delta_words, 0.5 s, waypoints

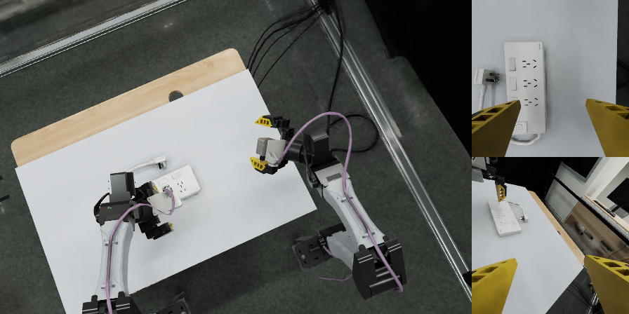R 54 1098 260, -87 39 31, 13 -43 89, 94. L -212 1201 87, 38 92 13, 41 -5 -91, 93. Camera 1295, 0 98 19, 100 0 0

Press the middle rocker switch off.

R right 0 tipaway 0 open 1 L left 4 up 30 near 29 tipaway 2 cw 1 open 1
